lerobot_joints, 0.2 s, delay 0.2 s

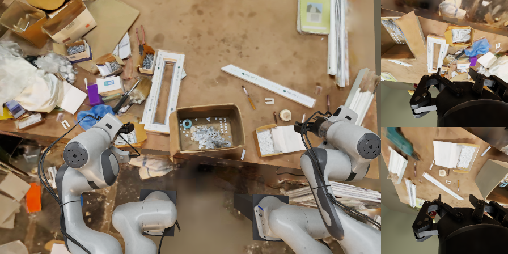R joints 2 -47 -7 -154 -5 133 -19, 409 -341 378, 42 1 -91, -27 96 -11, 86. L joints 7 -55 15 -156 4 127 10, 357 440 391, 44 0 -90, -8 100 -4, 87. Camera 174 135 1285, 20 1 -98, 4 -100 0
{"right_j1.pos": 2.0, "right_j2.pos": -46.8, "right_j3.pos": -6.9, "right_j4.pos": -154.1, "right_j5.pos": -5.0, "right_j6.pos": 132.8, "right_j7.pos": -19.2, "right_grip.pos": 98, "left_j1.pos": 6.8, "left_j2.pos": -55.2, "left_j3.pos": 15.3, "left_j4.pos": -155.7, "left_j5.pos": 4.3, "left_j6.pos": 126.8, "left_j7.pos": 10.2, "left_grip.pos": 99}

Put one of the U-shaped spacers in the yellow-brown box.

{"right_j1.pos": 8.1, "right_j2.pos": -26.2, "right_j3.pos": -10.7, "right_j4.pos": -142.6, "right_j5.pos": -6.2, "right_j6.pos": 136.1, "right_j7.pos": -33.6, "right_grip.pos": 85, "left_j1.pos": 7.9, "left_j2.pos": -41.9, "left_j3.pos": 22.7, "left_j4.pos": -145.5, "left_j5.pos": 5.7, "left_j6.pos": 125.6, "left_j7.pos": 14.3, "left_grip.pos": 91}
